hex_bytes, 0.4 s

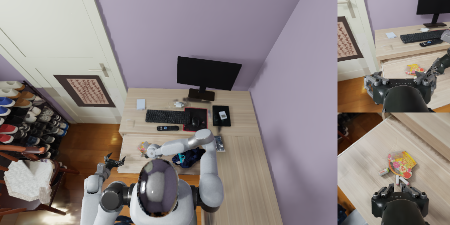R -192 1391 473, -25 93 26, 73 0 68, 20. L -381 1220 415, 21 57 79, 96 2 -28, 102. Camera 1422, -1 85 53, 100 2 0

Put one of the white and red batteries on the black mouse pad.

800807883800800800CEB800800800800800800000
